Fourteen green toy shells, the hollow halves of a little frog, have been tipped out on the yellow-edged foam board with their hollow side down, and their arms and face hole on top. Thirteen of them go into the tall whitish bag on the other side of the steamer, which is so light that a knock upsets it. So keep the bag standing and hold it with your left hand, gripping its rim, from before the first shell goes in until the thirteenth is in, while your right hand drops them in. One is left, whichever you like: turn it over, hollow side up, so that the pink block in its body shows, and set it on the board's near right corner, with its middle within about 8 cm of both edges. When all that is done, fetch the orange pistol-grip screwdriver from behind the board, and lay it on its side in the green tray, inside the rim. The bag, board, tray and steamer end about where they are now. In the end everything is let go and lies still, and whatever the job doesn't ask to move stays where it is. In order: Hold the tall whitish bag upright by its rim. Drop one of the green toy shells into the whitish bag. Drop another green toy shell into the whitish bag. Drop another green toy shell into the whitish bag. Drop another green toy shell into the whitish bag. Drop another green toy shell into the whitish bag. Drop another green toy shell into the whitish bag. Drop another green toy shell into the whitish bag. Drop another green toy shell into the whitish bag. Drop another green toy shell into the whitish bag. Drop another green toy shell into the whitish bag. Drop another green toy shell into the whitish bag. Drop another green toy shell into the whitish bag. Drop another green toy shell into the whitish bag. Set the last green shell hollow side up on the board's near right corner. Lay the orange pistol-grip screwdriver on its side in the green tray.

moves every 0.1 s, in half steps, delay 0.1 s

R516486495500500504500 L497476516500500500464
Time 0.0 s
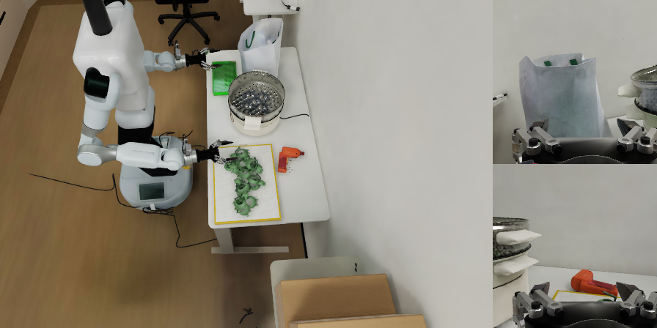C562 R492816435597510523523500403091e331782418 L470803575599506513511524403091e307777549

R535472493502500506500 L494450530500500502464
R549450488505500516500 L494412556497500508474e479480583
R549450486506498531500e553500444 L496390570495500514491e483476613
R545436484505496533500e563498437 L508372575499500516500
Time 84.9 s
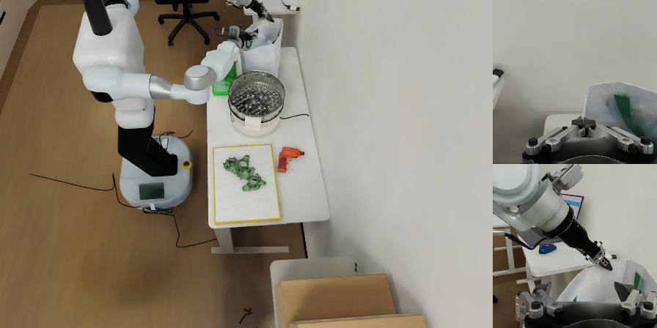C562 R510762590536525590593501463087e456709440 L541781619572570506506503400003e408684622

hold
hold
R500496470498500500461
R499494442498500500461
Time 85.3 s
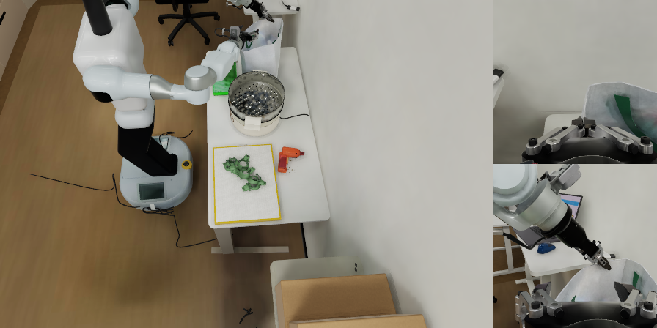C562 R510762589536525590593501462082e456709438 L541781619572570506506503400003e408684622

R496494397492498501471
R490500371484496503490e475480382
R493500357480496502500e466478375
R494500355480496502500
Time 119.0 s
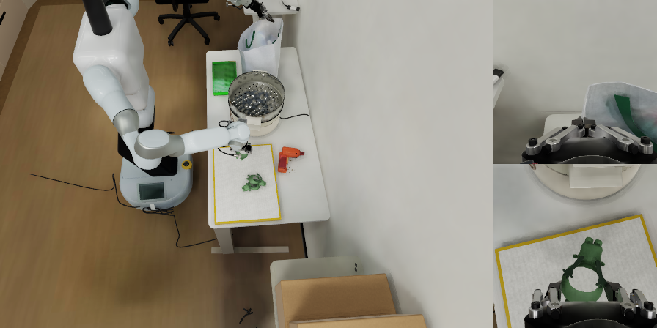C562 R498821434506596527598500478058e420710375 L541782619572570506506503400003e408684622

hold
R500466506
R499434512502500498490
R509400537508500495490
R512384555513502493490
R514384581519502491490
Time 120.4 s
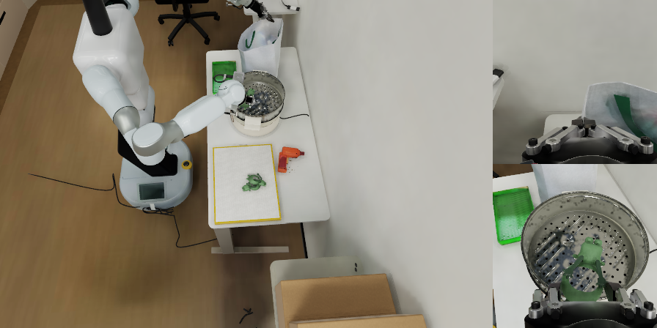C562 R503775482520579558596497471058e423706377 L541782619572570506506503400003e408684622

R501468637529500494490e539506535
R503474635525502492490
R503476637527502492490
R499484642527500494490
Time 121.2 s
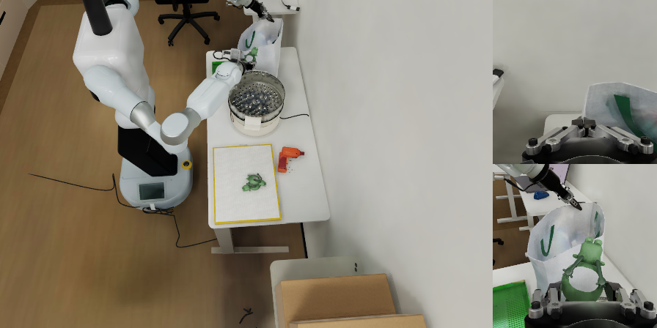C562 R509763539533546583593497464058e440719397 L541782619572570506506503400003e408684622

R498504646522500496490
R502508647520502496490
R498512646520500496490
R500518644518500497490
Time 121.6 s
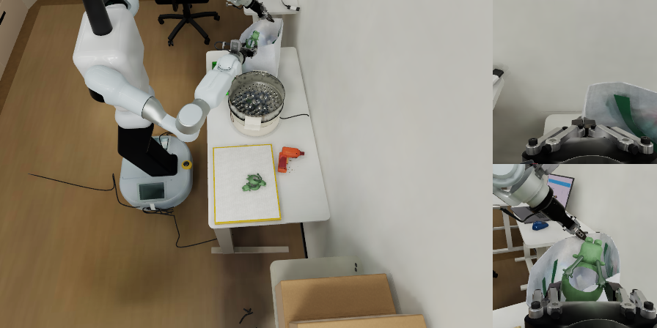C562 R511763563536533587593499462058e447728413 L541782619572570506506503400003e408684622

R501524641514500499490e514564622
R499522612508498499490e506550603
R495518588
R498510546502500500531
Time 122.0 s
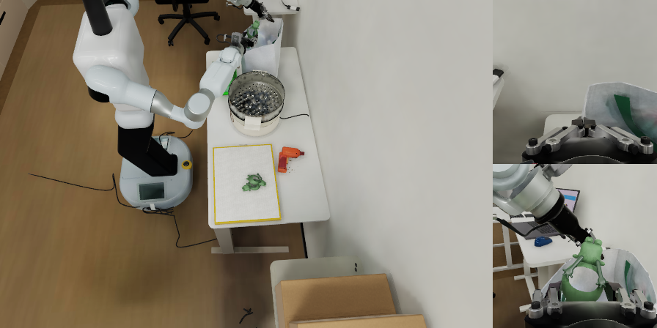C562 R513767587536526590593500462058e450737433 L541782619572570506506503400003e408684622

R497502518502500500531
R500502502500500500526
R502502500500500500509
hold
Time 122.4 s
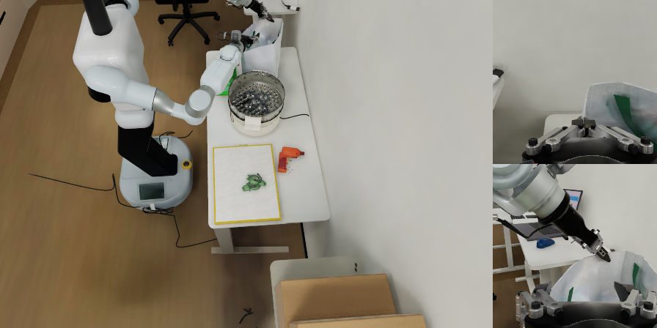C562 R512767590536525590593500463086e450738437 L541782619572570506506503400003e408684622

hold
hold
R502496474500500500460
R504492448500500502460
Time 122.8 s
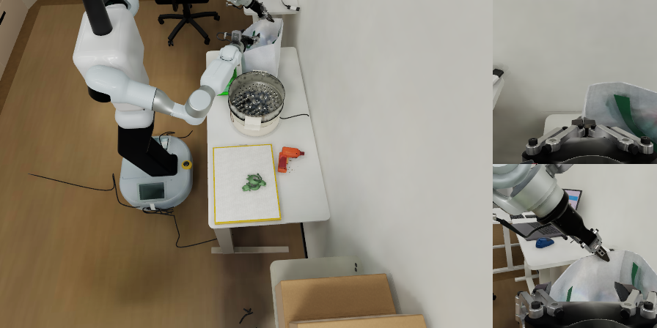C562 R512767589536525590593500463077e450737434 L541782619572570506506503400003e408684622

R510494404492494499463
R512494377484486495482
R520498357477482492493
R520502353473482492500e483450406
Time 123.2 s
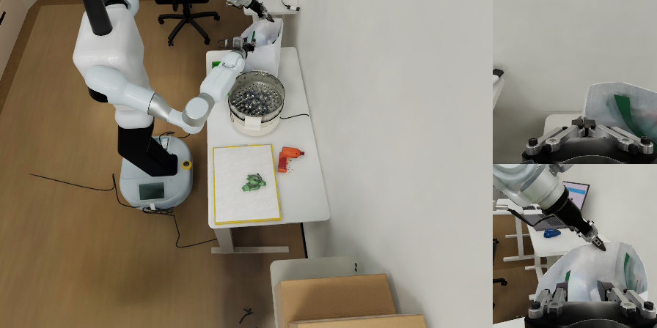C562 R511767572528531591596497472041e449733422 L541782619572570506506503400003e408684622

R520502357471480490500e480452420
R517504363471476490500
R519508365469476489500
R523510365467476487500
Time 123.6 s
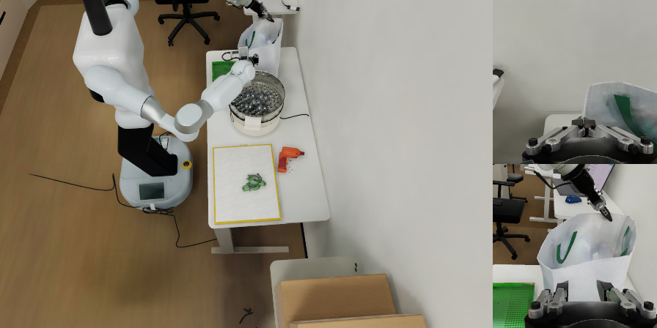C562 R511771542511552585599486495040e446721408 L541782619572570506506503400003e408684622

R519512369465472487500
R518512371465472489500e495456486
R518514375465472489500e498466494
R514516381465470489500
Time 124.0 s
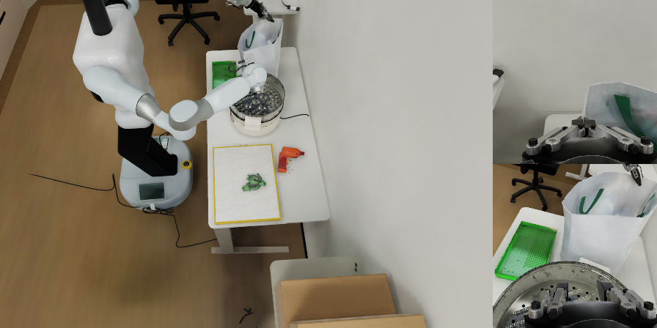C562 R511775520499570572596481520040e445711404 L541782619572570506506503400003e408684622

R514522381463468487500
R513522385463468487500
R509526386463468489500
R507528386463468489500
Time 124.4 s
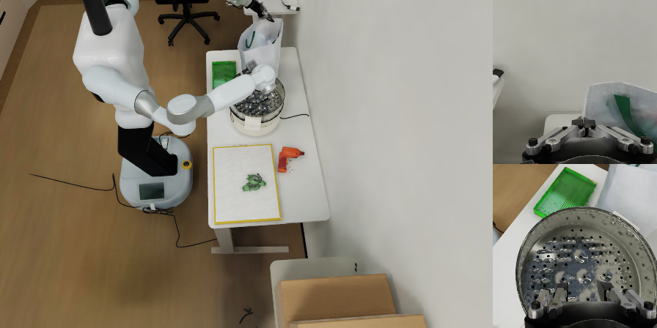C562 R512782492490588546584483551040e446704404 L541782619572570506506503400003e408684622

R507532388463468489500
R507534388463468489500
R505538390463468489500
R503542390463468489500
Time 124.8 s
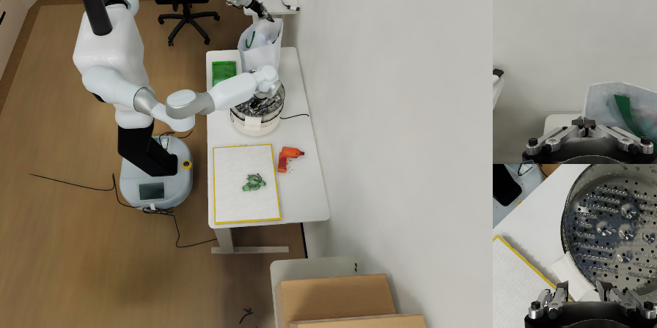C562 R513790468490598517568494573040e446699405 L541782619572570506506503400003e408684622

R499546390465468491500e494472496
R499548388466470493500e493472493
R501550384467472491500
R499556390471474492500
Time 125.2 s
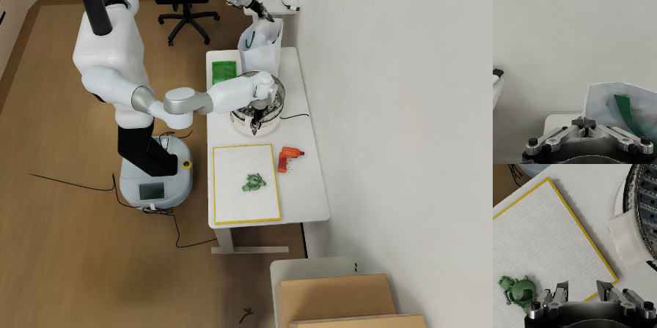C562 R514799447495600493552508585040e445696404 L541782619572570506506503400003e408684622

R495568391472476494500
R493576393474478496500
R490584401478480498500e493522485
R490588405480482498500e495528486
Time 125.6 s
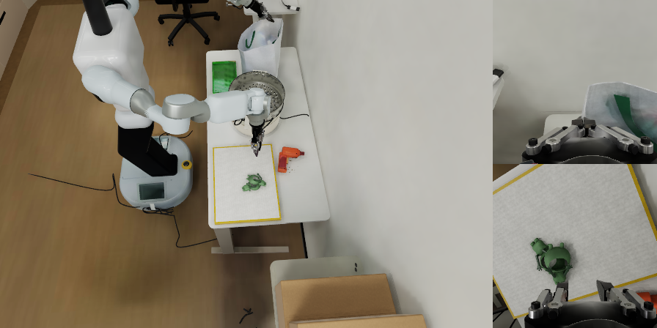C562 R515813425505596473537523590040e443699400 L541782619572570506506503400003e408684622

R490574427488490499500
R488562453
R494532475
R495512490
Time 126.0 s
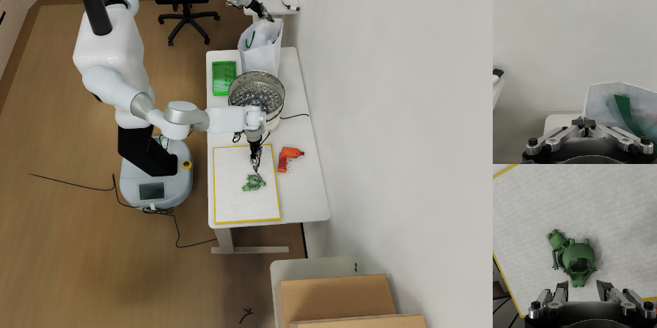C562 R514826412507594467531529590040e442703398 L541782619572570506506503400003e408684622

hold
hold
hold
R490516497504514498534
R482530495508528497534
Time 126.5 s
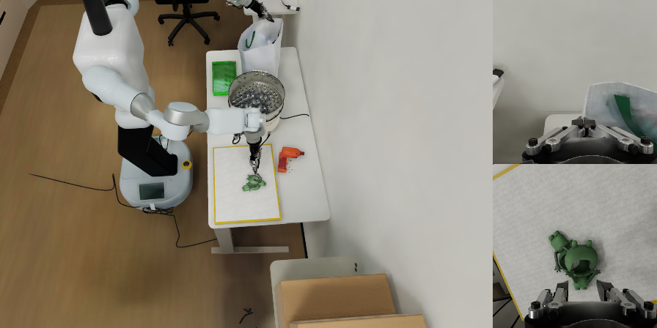C562 R514827411507594467533529590045e442705398 L541782619572570506506503400003e408684622

R479540488508536497524
R481542486510540497507
R489544487506526498500
R495546482502510498500
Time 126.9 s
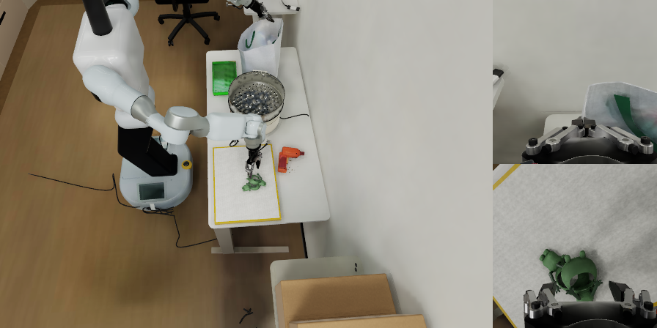C562 R511834410503596472554522581073e441709397 L541782619572570506506503400003e408684622

R497544490
R497540490
R499532492
R498528494
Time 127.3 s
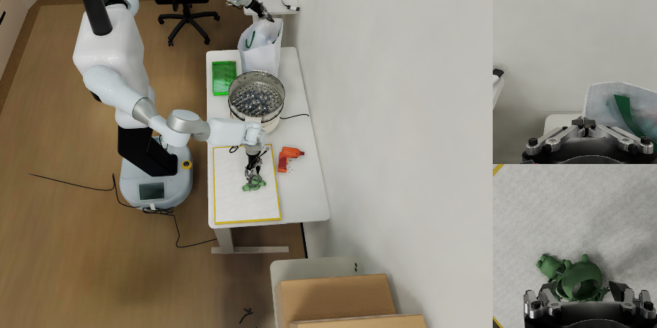C562 R511842407503596473557520580073e442713398 L541782619572570506506503400003e408684622

R498516496500500502460
R498506498500500502460
R500502502500500500460e496508496
R498502502500500500460e496508496
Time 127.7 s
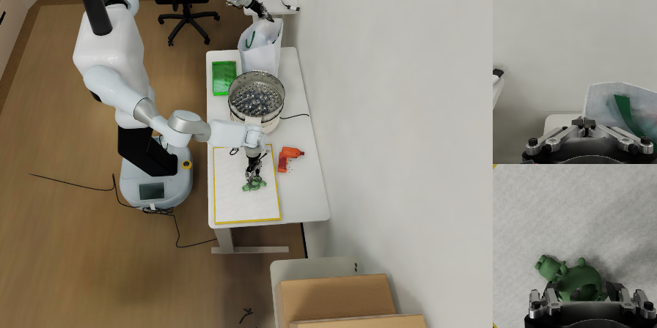C562 R511844406502596473557521580064e442715398 L541782619572570506506503400003e408684622

R500478506500500500460
R503454508
R511416517
R512390521
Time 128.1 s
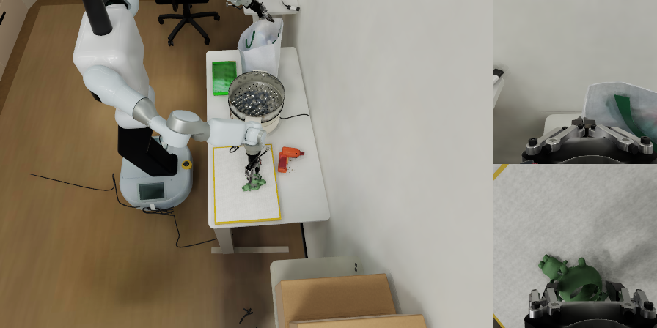C562 R510839407501596472557522579064e441713397 L541782619572570506506503400003e408684622

R512392523
R510406521
R505448512
R505480506
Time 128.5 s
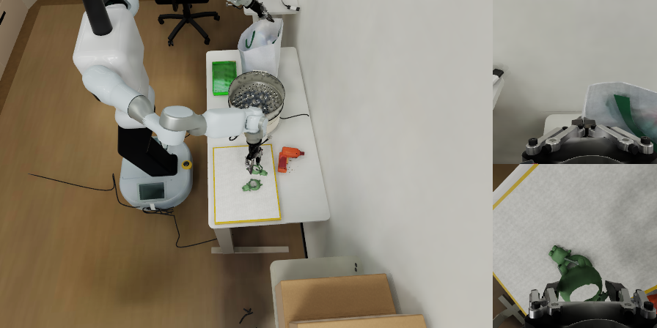C562 R511821411502596473557521579064e439704394 L541782619572570506506503400003e408684622

R500496502
hold
hold
hold
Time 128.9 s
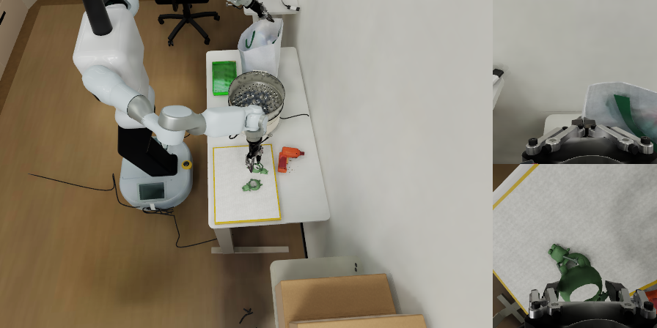C562 R511820412502596473557521580064e439703394 L541782619572570506506503400003e408684622

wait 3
R500478522502502500490
R500454544
R508430581512508501490
R508420605522512502490
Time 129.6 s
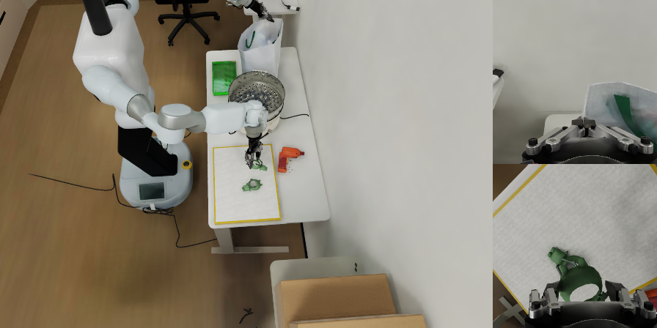C562 R510813419499597476559520578064e439701395 L541782619572570506506503400003e408684622

R511418611526516502490
R509424611528518502490e510462525
R511432613530520502490e510464525
R511432609530520502490
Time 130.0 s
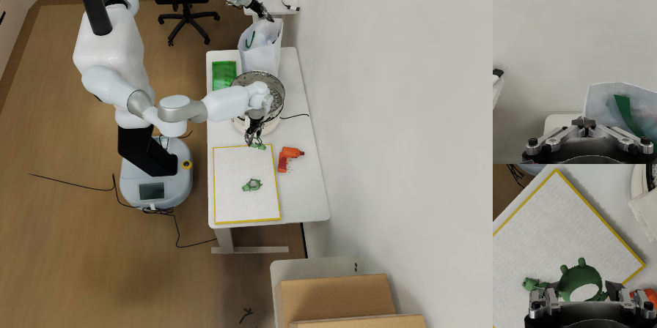C562 R510798443494600497569506572064e441696398 L541782619572570506506503400003e408684622

R509438611534522505490
R507444615536524505490
R507450613538526505490
R505454615540524507490
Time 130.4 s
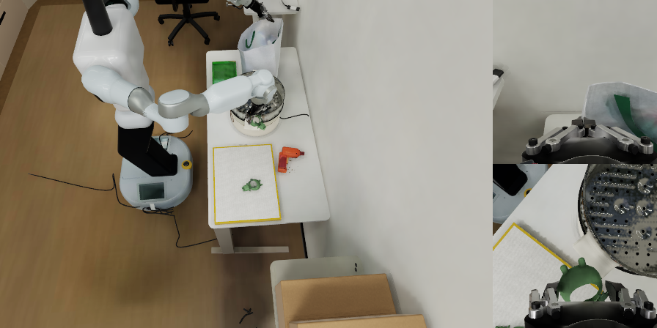C562 R511787464492598521579494561064e442694400 L541782619572570506506503400003e408684622

R503458613540526507490e502506502
R505462613540526507490e500510498
R499464612540526507490
R499466614540526507490
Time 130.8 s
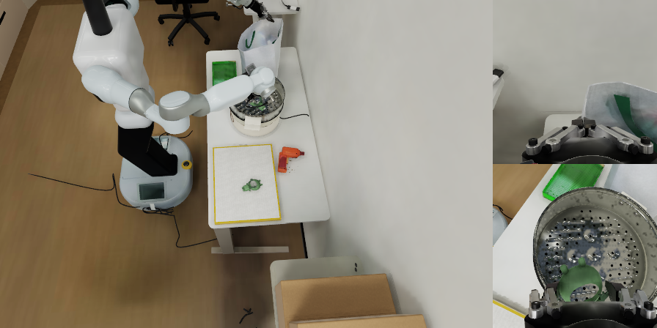C562 R512778488494587549590483541064e442697400 L541782619572570506506503400003e408684622

R495470612541526509490
R497472614541526509490
R495476612539526509490
R493478616539524509490e500572500
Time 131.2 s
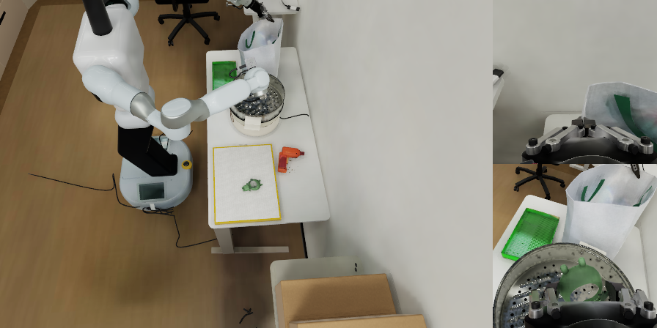C562 R513770512503568573596479516064e442704398 L541782619572570506506503400003e408684622

R491480618539524509490e503582508
R490484622541524511490
R486488625537520511490
R486488627535520509490
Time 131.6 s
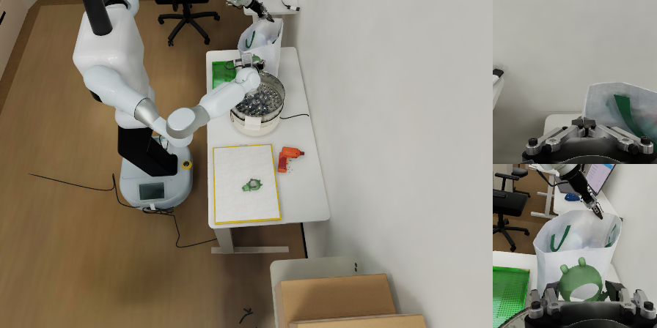C562 R515763535516545588598482491064e443718400 L541782619572570506506503400003e408684622

R485488633535520509490e511588557
R481492635535518509490e510596571
R481496639533516511490
R481498641529514510490
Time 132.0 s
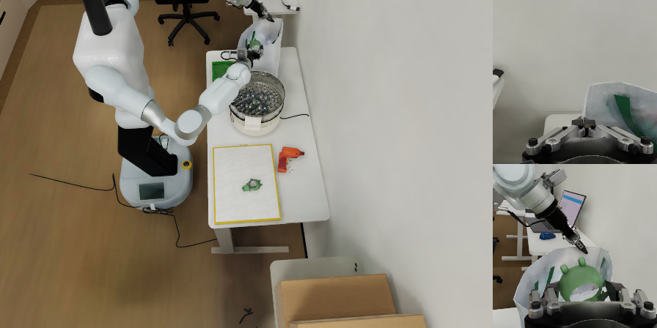C562 R516760559530523593596491472064e445734412 L541782619572570506506503400003e408684622

R487498639526512506490
R485502637524510506490e499568618
R487508611514506505490e498548600
R487508587506500504490
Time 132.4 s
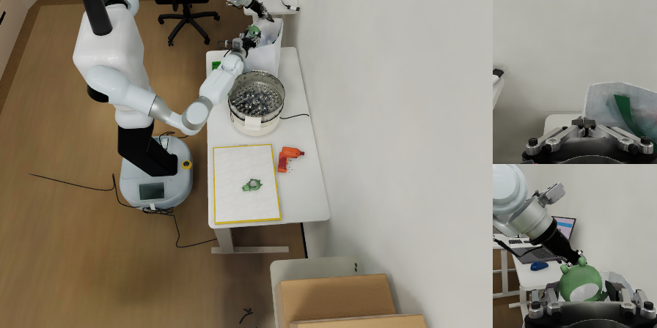C562 R514760586538508592593501462064e446746431 L541782619572570506506503400003e408684622

R496502546502500500525
R499502518500500500525
R502504502498500500521
R504504500498500500506
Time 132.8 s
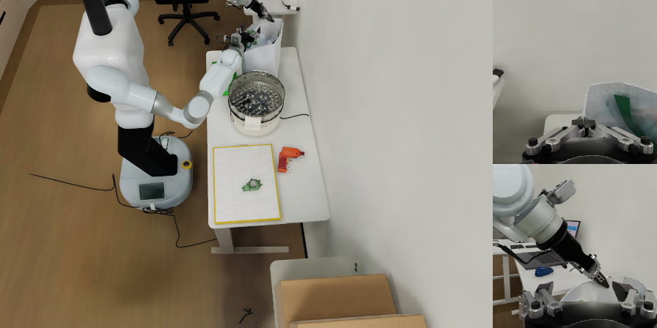C562 R513760592537507592593501463084e446748439 L541782619572570506506503400003e408684622

hold
hold
hold
R494500473500502500493
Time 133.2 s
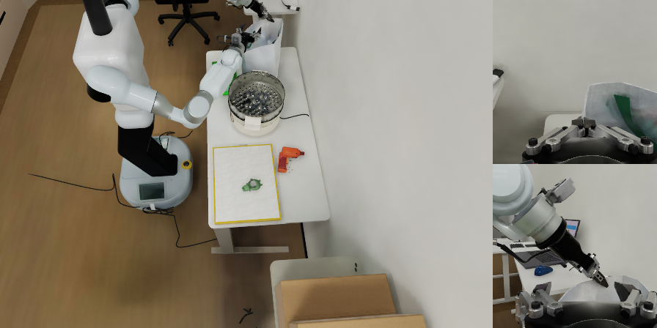C562 R514760592537508592593501463087e446748436 L541782619572570506506503400003e408684622

R486498447500502502493
R486504403500508504495
R490506371498514502500
R486514354498518504500
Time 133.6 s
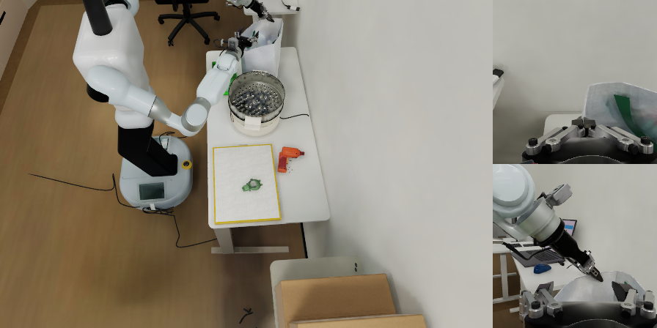C562 R511759580540508591591502460081e443749427 L541782619572570506506503400003e408684622

R486518350498520506500e436522376
R482524352496522506500e425524386
R484528354498524506500
R481532358498524506500
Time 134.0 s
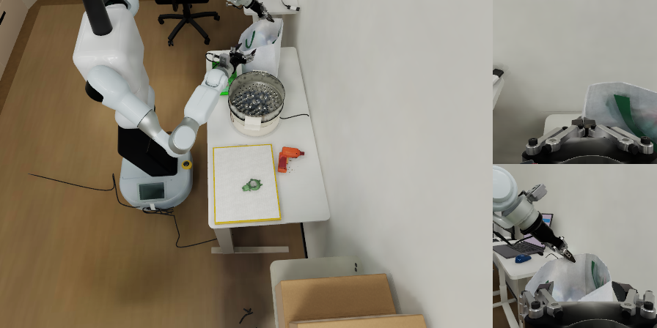C562 R507763548554512583584503445081e430751402 L541782619572570506506503400003e408684622

R483534356496526506500
R481536358496528506500
R479536360495528508500e408492420
R477542362495528508500e407490428
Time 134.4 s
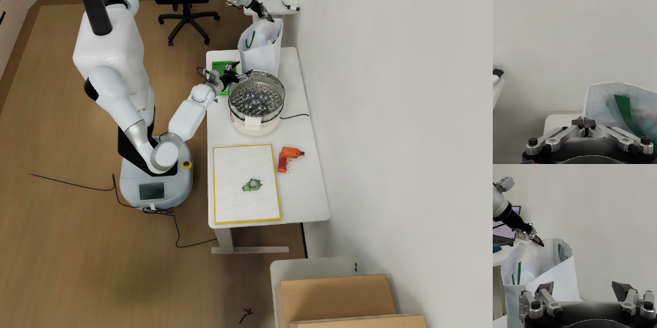C562 R504768524567515573573504432081e417750386 L541782619572570506506503400003e408684622

R479546362495530508500
R479552364495530508500
R479548366495530508500
R477552368493530507500
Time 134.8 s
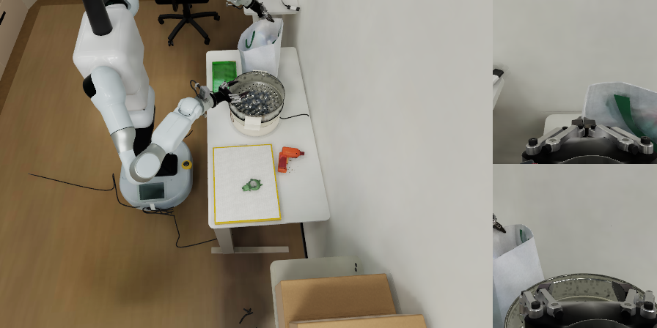C562 R501777494581520555555506416081e399745373 L541782619572570506506503400003e408684622

R476552370493530507500
R476558370493528507500e435464465
R476560370495528508500e440464471
R474566370495530510500
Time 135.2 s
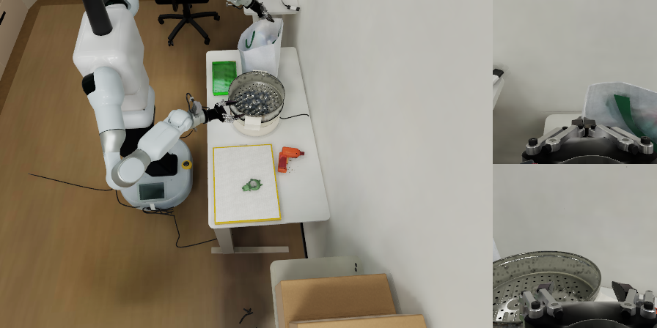C562 R498785471589524538538505408081e389738366 L541782619572570506506503400003e408684622

R474566374493528509500
R476566376495526508500
R478572372493526507500
R478578372493526507500
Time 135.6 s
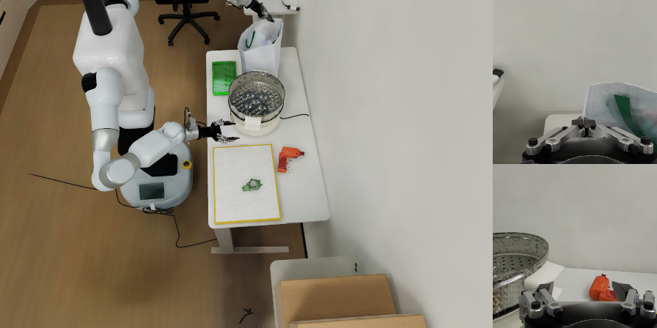C562 R494797446594529520519505402081e382731362 L541782619572570506506503400003e408684622

R478578376495524508500
R478584378495522508500
R478586378494520505500
R479590386496518506500
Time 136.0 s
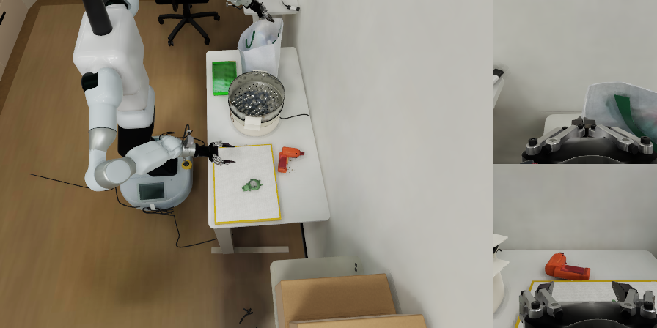C562 R490811422595532504503503400081e379728361 L541782619572570506506503400003e408684622

R478592394498516506500e482522505
R484576422498510504500e482524505
R483564442
R490534473
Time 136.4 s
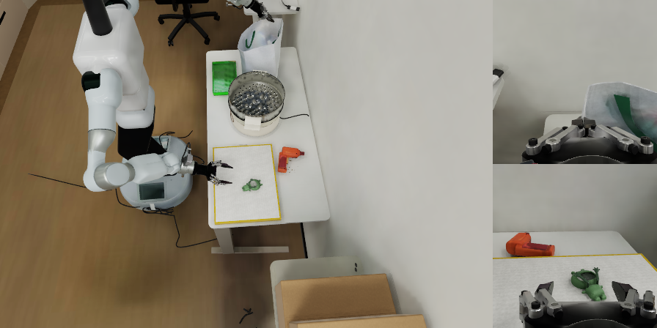C562 R487827403594535495494501400081e377731361 L541782619572570506506503400003e408684622

R497512488
hold
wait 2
R520512498
R540522499
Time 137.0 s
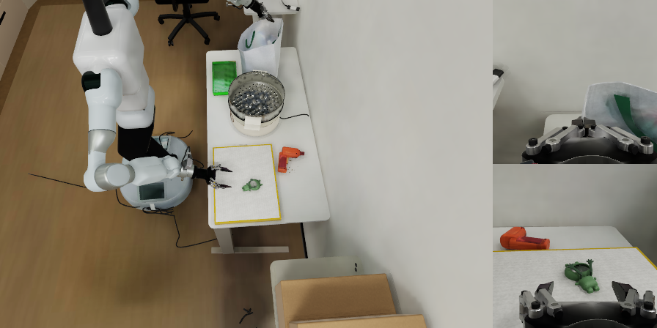C562 R487830401593535495494500400081e377733362 L541782619572570506506503400003e408684622

R572534498
R594544502500498498500
R602542500
R598536500
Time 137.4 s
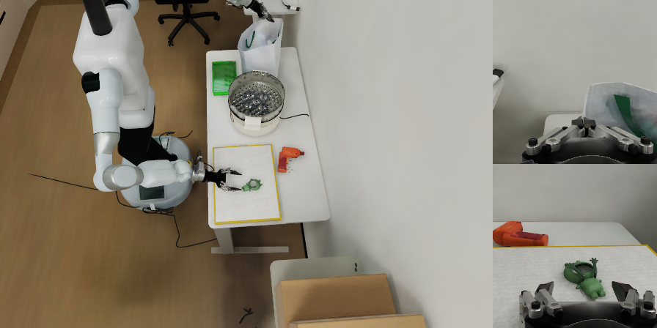C562 R500839400593536496496500400081e380743366 L541782619572570506506503400003e408684622

R576524502e517558534
R554514502e510542525
R532510501
R522510500
